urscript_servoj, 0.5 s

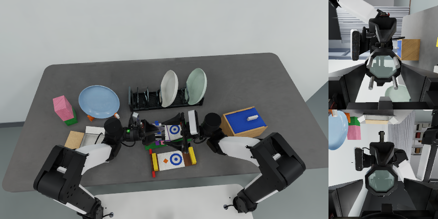R joints 28 94 35 58 -60 -2, 249 5 201, 2 100 0, -100 2 -1, 77. L joints -24 94 33 61 68 -91, 253 20 199, -2 -100 0, -1 0 -100, 58. Camera -85 25 878, 55 -3 -83, -6 -100 -1
servoj([0.4896, 1.6425, 0.6029, 1.0111, -1.0536, -0.0366]) # right
rq_move(34) # right
servoj([-0.4119, 1.6343, 0.5817, 1.0623, 1.1946, -1.5826]) # left
rq_move(89) # left

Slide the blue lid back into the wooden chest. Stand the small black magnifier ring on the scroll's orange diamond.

servoj([0.4902, 1.6462, 0.6004, 1.0163, -1.0438, -0.0363]) # right
rq_move(133) # right
servoj([-0.4119, 1.6342, 0.5808, 1.0616, 1.1965, -1.5813]) # left
rq_move(132) # left
